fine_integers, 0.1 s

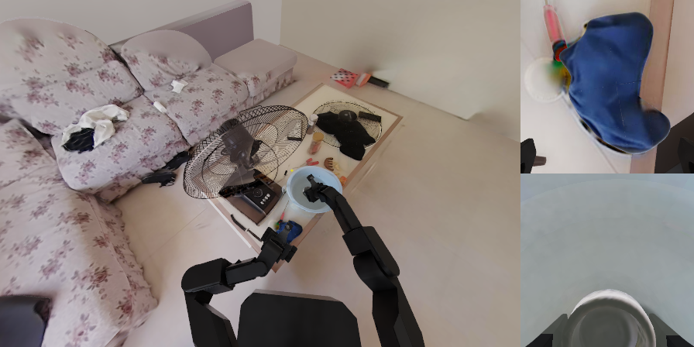R 826 -43 42, 45 36 -81, 61 -79 -1, 54. L 538 111 114, 37 -25 -90, -55 -84 1, 99. Base. Camera 420 161 908, 51 8 -86, 8 -100 -4
82647,-4346,4249,-26615,-9055,-8465,5422,53830,11060,11403,28130,-8375,6505,9898,0,0,0

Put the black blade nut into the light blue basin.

82508,-4125,3956,-26656,-9005,-8472,6808,54311,10663,10393,28720,-7400,6054,9898,0,0,2
